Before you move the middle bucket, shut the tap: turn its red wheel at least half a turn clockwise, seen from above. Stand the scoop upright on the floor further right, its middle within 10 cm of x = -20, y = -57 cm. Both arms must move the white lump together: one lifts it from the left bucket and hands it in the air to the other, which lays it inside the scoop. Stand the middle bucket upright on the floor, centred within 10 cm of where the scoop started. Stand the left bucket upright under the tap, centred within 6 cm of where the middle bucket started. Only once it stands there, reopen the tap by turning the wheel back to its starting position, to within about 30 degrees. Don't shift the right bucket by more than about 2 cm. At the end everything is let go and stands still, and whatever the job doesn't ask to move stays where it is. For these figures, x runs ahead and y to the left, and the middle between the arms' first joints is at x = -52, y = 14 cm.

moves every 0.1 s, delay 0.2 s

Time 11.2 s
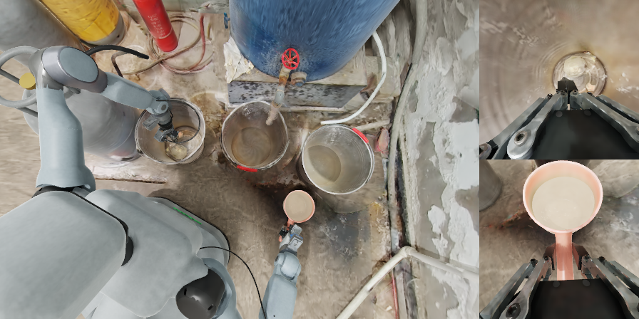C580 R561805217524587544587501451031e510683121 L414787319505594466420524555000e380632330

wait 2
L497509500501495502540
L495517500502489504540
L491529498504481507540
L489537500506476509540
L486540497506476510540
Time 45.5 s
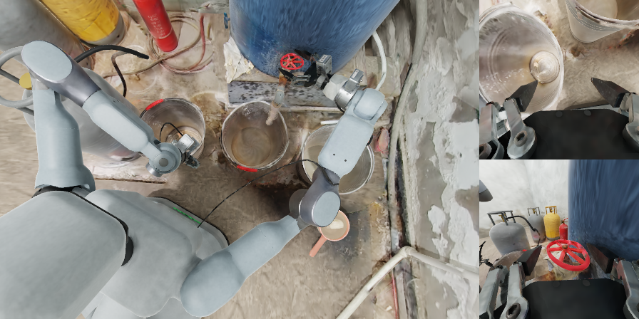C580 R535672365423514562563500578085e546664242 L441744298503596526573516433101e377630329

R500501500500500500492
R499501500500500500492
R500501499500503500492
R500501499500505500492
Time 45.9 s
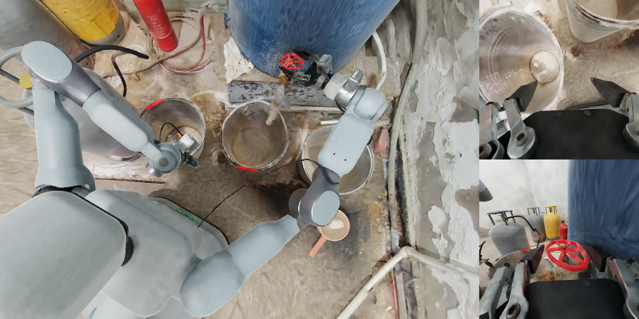C580 R534672365423514562563500578076e547664241 L441744298503596526573516433101e377630329

R498500497500507500492
R497499499500509500492e517508463
R498499499500512500492e516509460
R499499499500513500492
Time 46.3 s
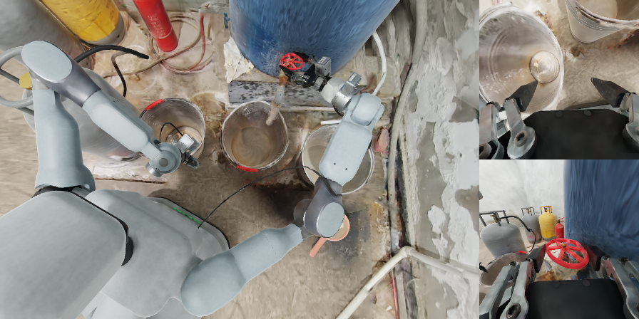C580 R535673366430514570571500571067e551668231 L441744298503596526573516433101e377630329

R499499499501514500495
R499499500501514500495
R499499499500514500506
R499499500500514500500
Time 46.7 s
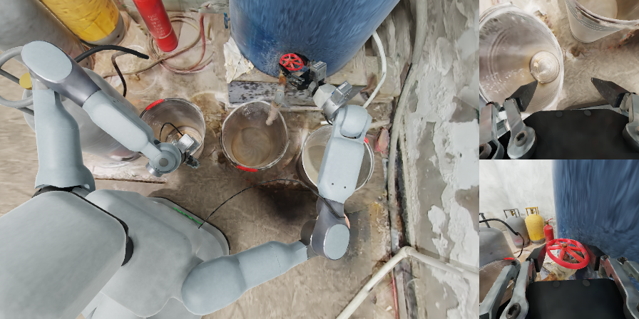C580 R536673366446514583584500555067e555672217 L441744298503596526573516433101e377630329

R499499500500514500500
R500499499500513500500
R500499499500513500500
R500499499500514500500
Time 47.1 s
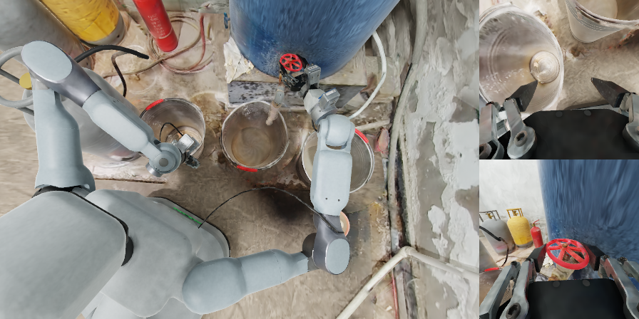C580 R536673367464514592593500536067e557675208 L441744298503596526573516433101e377630329

R500499499500514500500
R500499499501514500500
R500499499501514500500e495514498
R500499499500514500500e494515502
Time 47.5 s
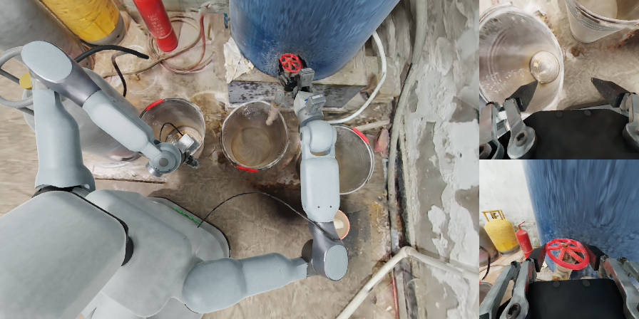C580 R537673367484514598599500516067e556678205 L441744298503596526573516433101e377630329

R500499499500514500500
R500499499500514500500
R500499499500513500500
R500499499500513500500
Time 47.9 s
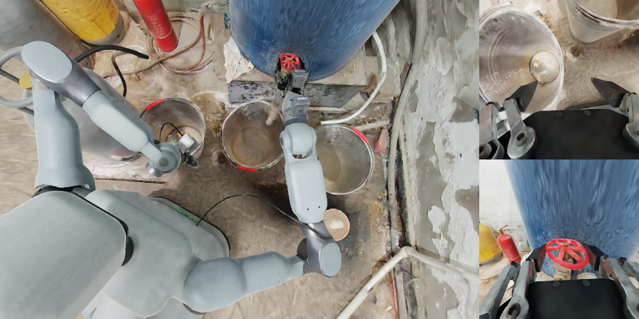C580 R538673367505514599600500495067e554683207 L441744298503596526573516433101e377630329

R500499499500514500500
R500499499500514500500
R500499499500514500500
R501499499500514500500
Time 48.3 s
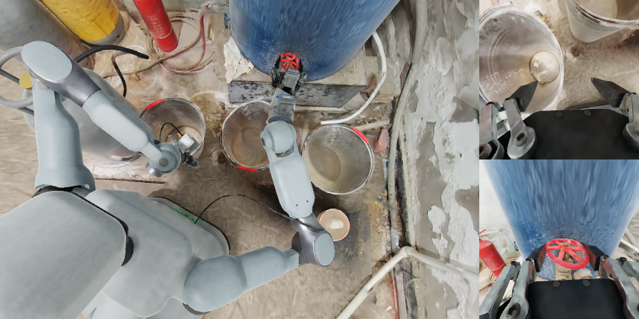C580 R539673367525514596597500475067e551687213 L441744298503596526573516433101e377630329

R501499499500514500500e490505524
R500499499500514500500e489503525
R500499500500514500500
R501499499500514500500
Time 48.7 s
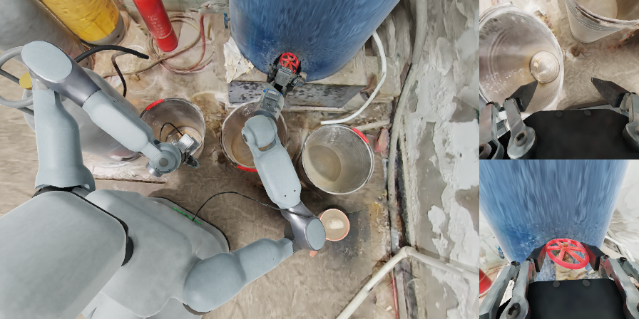C580 R540673367544514589590500456067e545691223 L441744298503596526573516433101e377630329

R501499499500514500500
R501499499500514500500
R501499500500514499500
R501499500500514499500
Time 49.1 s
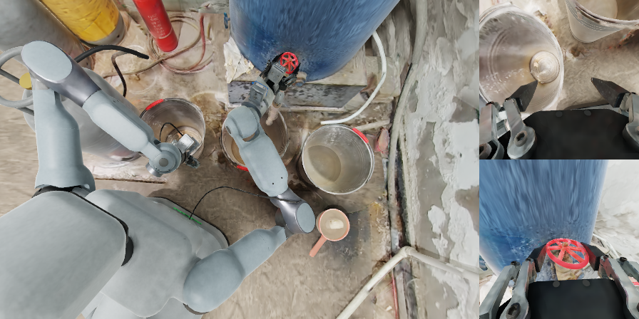C580 R541673366561514578579501438067e538693234 L441744298503596526573516433101e377630329

R502500500500512500500
R503500500500510500500
R502499500500505500500
hold
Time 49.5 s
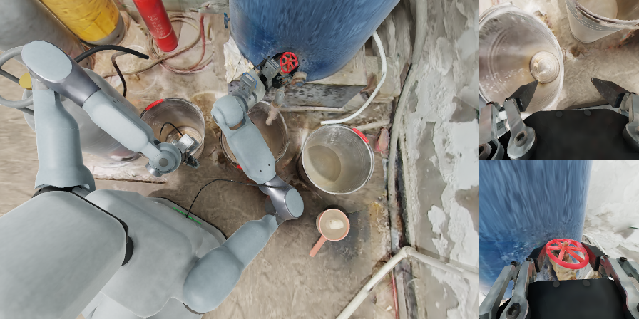C580 R541672365574514566567500425067e531694243 L441744298503596526573516433101e377630329

hold
hold
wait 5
R501499501500500500523
R501499501500500500523
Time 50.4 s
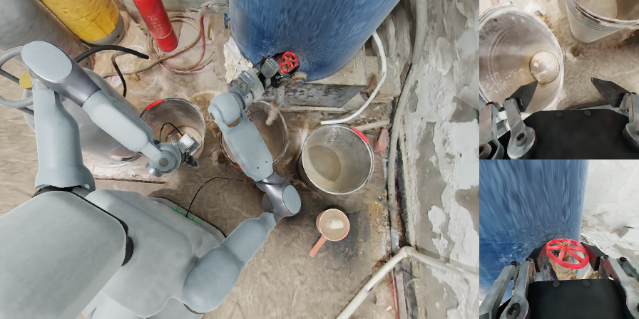C580 R541672365575514565566500425067e530694245 L441744298503596526573516433101e377630329

R501500500500500500518
R500501500500500500505
hold
hold
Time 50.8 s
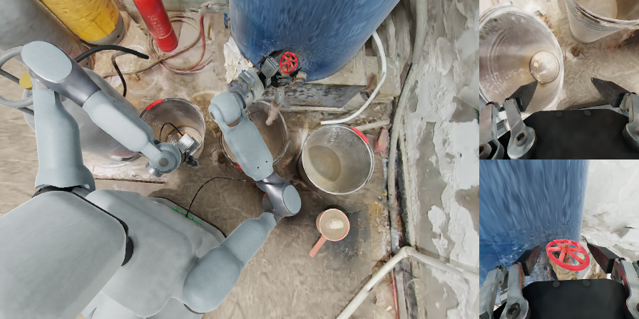C580 R542672366574514565566500425089e530694244 L441744298503596526573516433101e377630329

hold
R493494493500497500500
R486487487500494500500
R478477475501485500500
R474473466500478500500
R476481450498476502500
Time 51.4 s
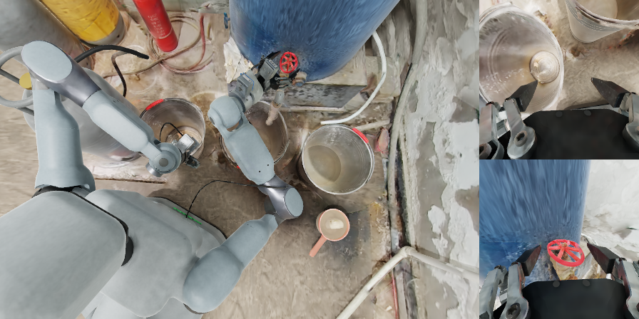C580 R537669361567515573573500432089e535694237 L441744298503596526573516433101e377630329

R475492442496475504500
R481510441493481507500
R486522445490487510500e526477433
R490540454485493515500e519476450
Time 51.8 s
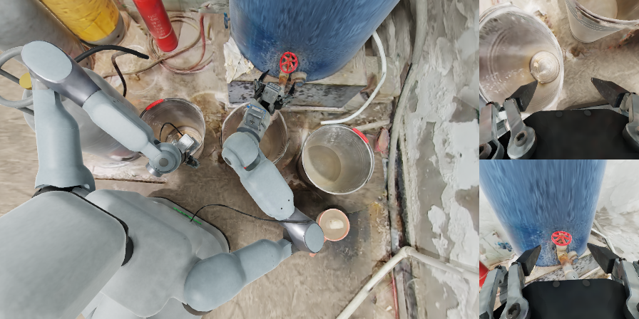C580 R530667340540525588591502458089e548691213 L441744298503596526573516433101e377630329

R498548460483499516500
R499554468482502518500
R502560471480504520500e506486483
R505560475479507520500e507483489
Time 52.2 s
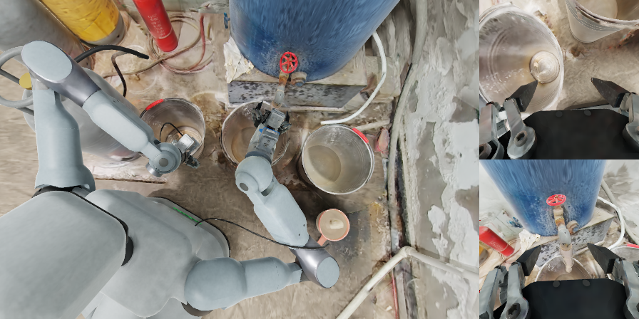C580 R526688324525554580591515462089e554684197 L441744298503596526573516433101e377630329

R508561476478509519500
R505562475479509519500
R506562473480511519500
R504561467480514518500e503492493
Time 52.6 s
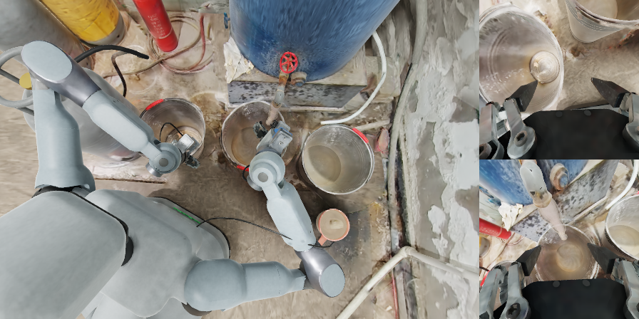C580 R526712313512581558580526446089e556681193 L441744298503596526573516433101e377630329

R503559462480517516500e504489492
R501546454483521510500
R497537448486525506500
R493534455489522503500 L500508502
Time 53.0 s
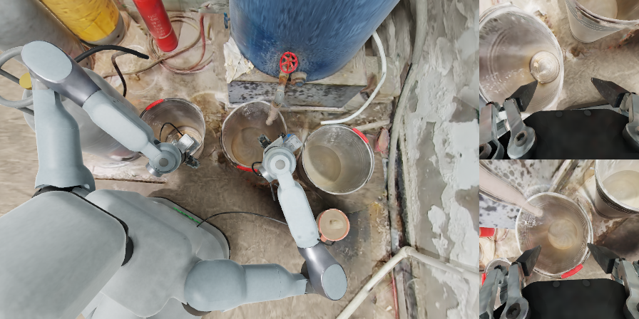C580 R527734298504594533557525422089e556680190 L441744298503596526573516433101e377630329

R493537464491518501500e500497492 L501515505
R496534482495510500500e501496496 L499519505
R500528494498503500500 L500519505
R501515501 L499512502e500511502
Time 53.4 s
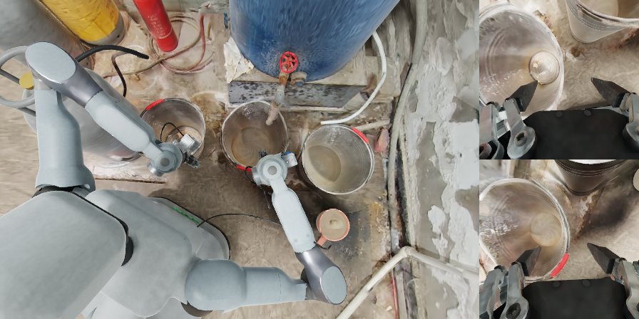C580 R525748284508598519534515407089e556680187 L441749300504596527572516433101e377632330

R500507499 L499505501e499507501
hold
hold
hold
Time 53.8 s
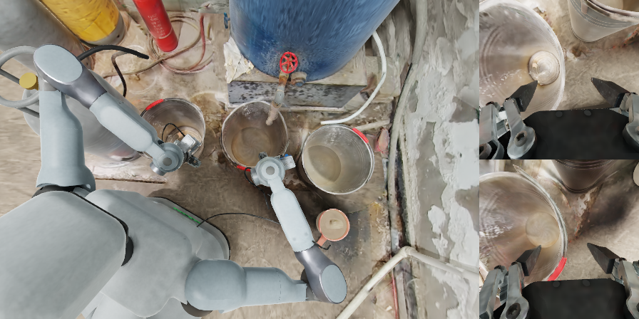C580 R526752284508598519533515407089e556680186 L441752300503596526573516433101e378636331

R499509497500501500500 L504508504500498500500
R498518495500503500500 L506515508500496500500
R498525495 L505522509500496500500
R500526498 L502525509
R501527502e500501504 L500526507
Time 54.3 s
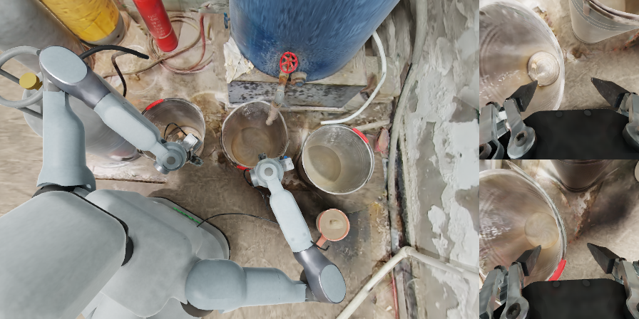C580 R526757283509598519531516406089e555681186 L443756302503596527575516436101e379638331

R501527503e501500506 L499526507
R503525503 L499526507
R503524504 L499526507e501519501
R502522503 L499523506e501518501
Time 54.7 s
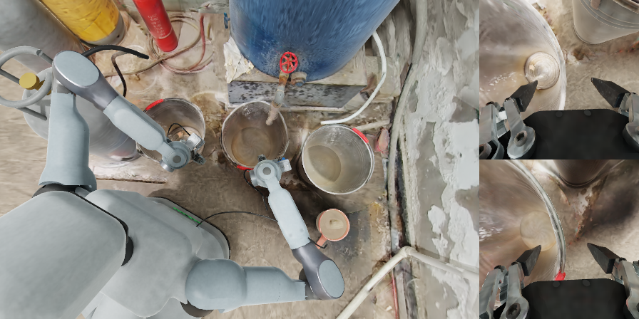C580 R526767285508598519531516406089e555683187 L443766305502596526575516436101e381644332

R501521502 L498521504
R501512501 L499512503
R500505499 L499505500
hold
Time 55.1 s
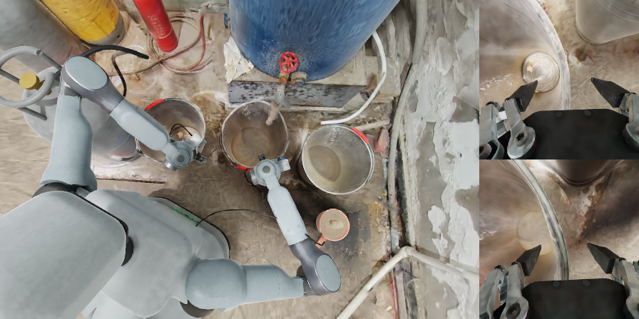C580 R527775286508598519531516406089e554685189 L443774307502596527575516436101e382649332

hold
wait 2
R499500500500501500460 L499500500500500500460
R499500500500501500460 L499500500500499500460
R500500500500500500460 L500500500500500500460
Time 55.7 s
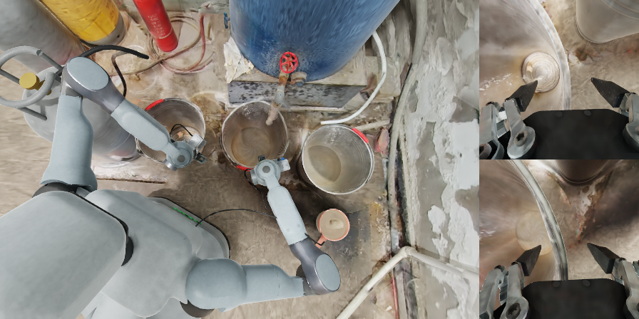C580 R527775286508598519531516406081e554685189 L443774307502596526575516436092e382649332

R500500500500500500460 L500500500500500500460
R500500500500500500460 L500500500500500500460
R501499500500500500462e503493503 L500500500500500500460
R501500498500501500477e504492503 L500500500500500500467
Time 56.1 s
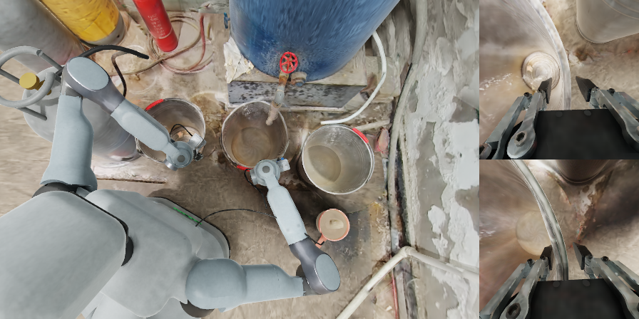C580 R526775287508598520531516406023e554685189 L443774307502596527575516436033e382649332

R503501496499501499488 L500500500500500500481
R502502497499500499492 L500500500499500500494
R502502497499500500492 L501500499499500500494
R501502497499500500492 L501500499500500500494
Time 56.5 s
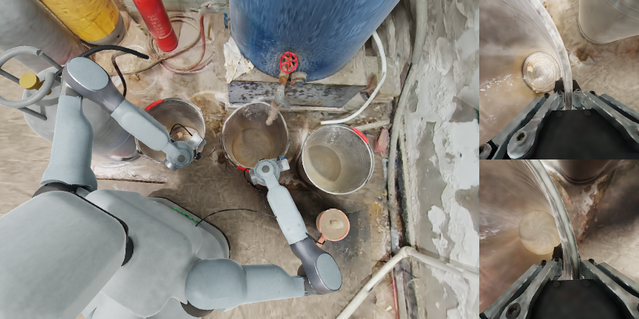C580 R526774287508598520531517406008e555684190 L443774308502596527575516436007e382649332

R501502498
R501502498
R501502498
R501501498
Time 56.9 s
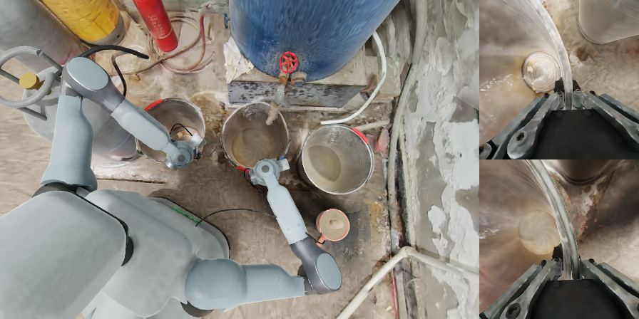C580 R526774287508598520531516406008e555683190 L443774308502596527575516436007e382649332

R501501498
R501501498
R501501498
R501501499
hold
R501501498
R501501498
hold
R501493498501501500492 L501491499501500501494
R501484497503501501492 L501482498502500502494
R500472498505500501492 L502470499503500503494
R499462503507499501492 L502463506506500505493
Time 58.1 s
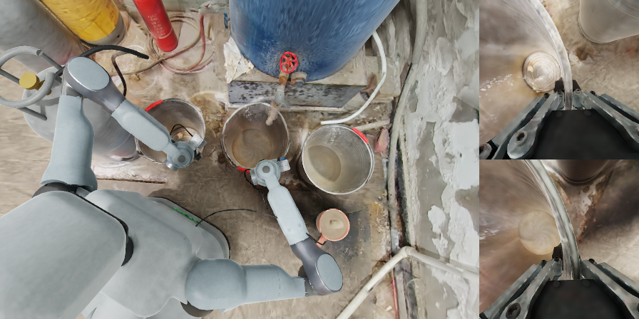C580 R527773284508598519530516406008e555681187 L443772305501597526575516436008e384648332

R497459502509498502493 L506464504507506504491
R497456503511497502492 L508467501506512503489
R499466492510496500490 L506479498504517502487
R499476481508495500488 L505488498504519501486e511479496
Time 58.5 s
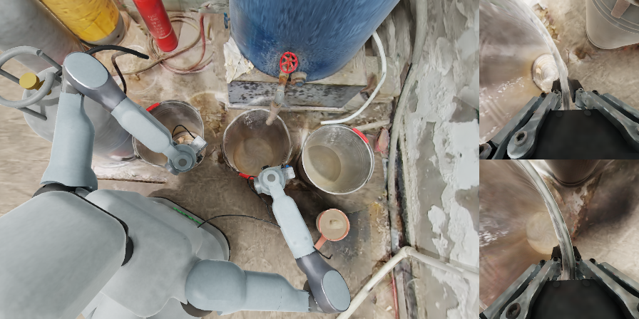C580 R529764276506597521529519406012e556673177 L445760302498595530569523432014e389642331

R499483470506495500487 L506494497503520501486e512480496
R500486465505495501487 L505495496503521501490
R501487464505495500490 L507496498503520501490
R502488463505496500490 L509496497503520500490
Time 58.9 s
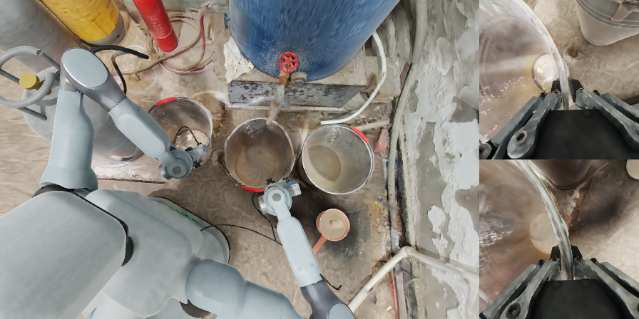C580 R532761260505597524532521408014e554658160 L448758298507595530547523415015e393636330

R502489464505497500490 L512496497503520500490
R504490464504498501490 L514495498504521500490
R505491464504498501490 L517495499504520500490
R506491464504498500490e476443489 L519495499504520499490
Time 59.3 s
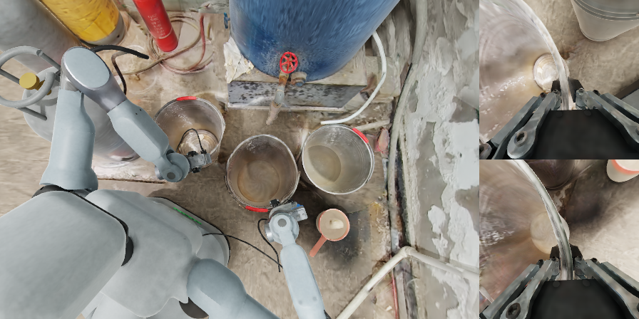C580 R536760239505597525534522408015e546637146 L453758292515595526520523405015e395633329

R508492464504499500490e477445496 L520496499503520499490
R509493464504499500490 L522495501504520499490
R510495467504499501490 L524495502504519499490
R511497467503500501490 L526495503504520498490
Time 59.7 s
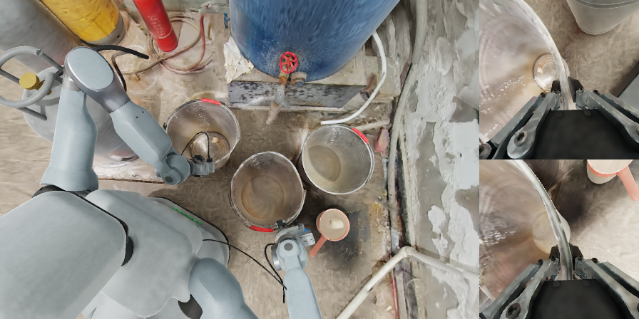C580 R542759219505596526534523409016e537618142 L460758286522595520491522403015e399631328

R509502474503500500490 L527495507504520498490
R508506480504500500490 L527495510504519498490e515475489
R504512489504499501490 L528495515504519498490e516470487
R503515494504499501490 L529494519505519498490
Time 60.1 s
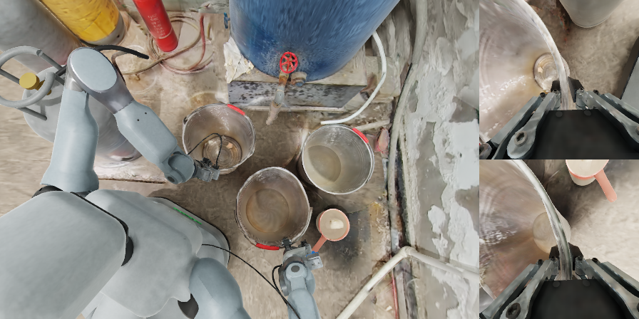C580 R547762202506597526532522408017e532610142 L468759282527595511463521409015e403627326

R503516499503499500490 L531493528505518497490
R500515501503498500485e513510507 L531494532504519497490
R498512504503498501487e512509507 L532494540504518497490
R497511504502498501489 L533493545505518497490
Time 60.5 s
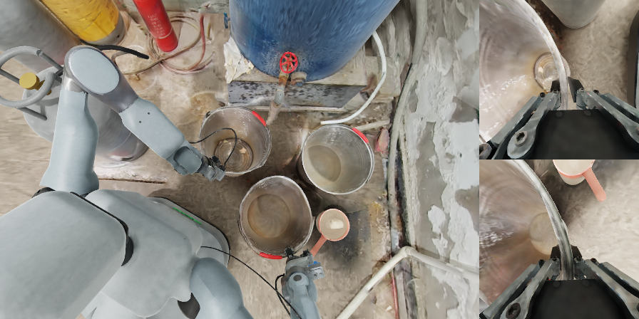C580 R550769194507597524532521408011e534611143 L476759285530595502438521424016e408620322

R497509505502498500490 L532494548505517496490
R497508506502498500491 L531495548504515496490e493505504
R496503510503499501492 L524505538504509497490e491520511
R496500514503499501492 L519515527503503496490
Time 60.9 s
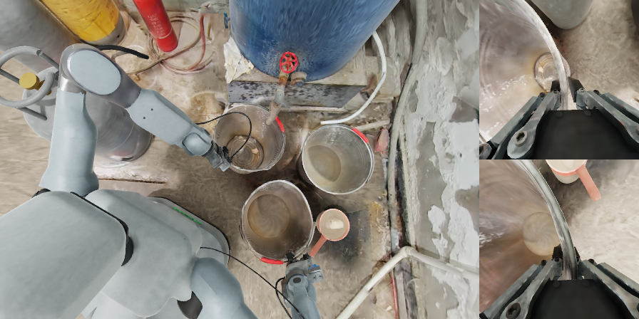C580 R551773189507597522533519407008e537613145 L484759296530595494420522445016e409618321

R495499516503499501492 L512519513502501497490
R495499516503498501492 L507519507
R495499516504498501492 L502514507501500499490e489525511
R495499516504498501492 L497511508501499500487e483524512
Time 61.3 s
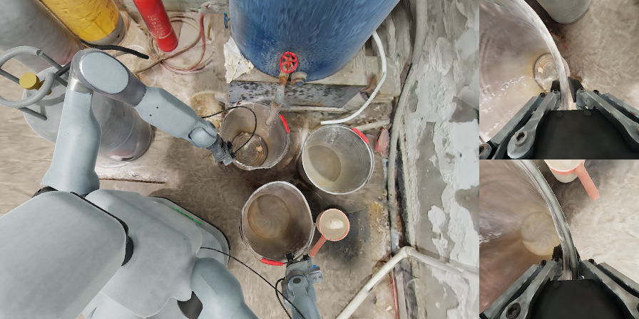C580 R551773189507597522532518407008e537614145 L487768298530595493418522447013e408626324

R495499516504499501492 L497507505501498499489
R495499516503499501492 L498505503501499499491
R495499516503499501492 L501501506501499499492
R495499516503498501492 L503499507502499499493e495504502
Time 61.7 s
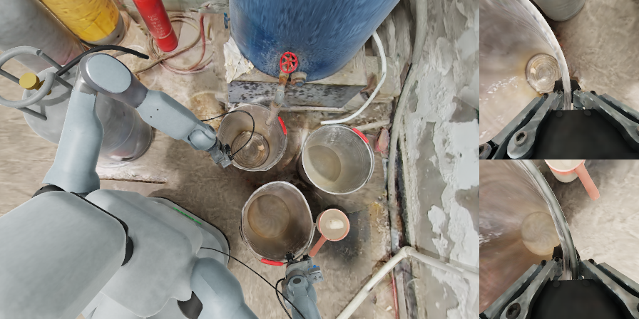C580 R551773189507597522532519407008e537614145 L483773297528596492418520447008e406633327

R495499516504498501492 L504498508502500498493e495503502
R495499516504498501492 L504498508
R495499516503499501492 L504498508
R495499516503499501492 L504498508
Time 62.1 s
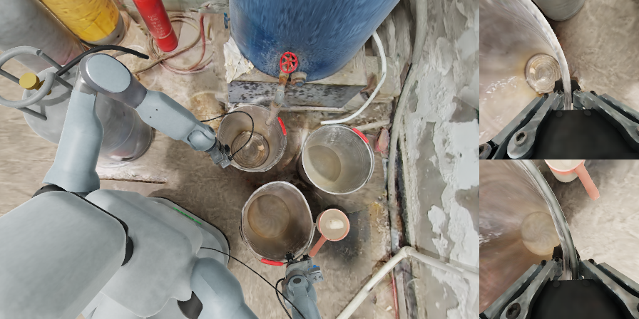C580 R551773189507597522532519407008e537614145 L483773297528596492417520447008e405634327

R495498516504498501492 L504498507
R495499516504498501492 L504498507
R495499516503499501492 L503498506
R495499516503499501492 L503498506
